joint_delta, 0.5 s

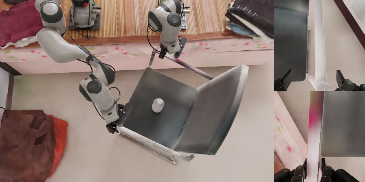R joints -111 -62 -83 -152 -75 112 -25, -396 -219 142, -6 5 -100, -91 42 7, 29. L joints -24 -84 -98 -68 -84 122 -23, -814 18 163, -36 -28 -89, -87 44 21, 89. Camera -980 -72 1459, 26 1 -96, 0 -100 -1

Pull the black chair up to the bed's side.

R487501502496489500486471 L558478486591515512454446
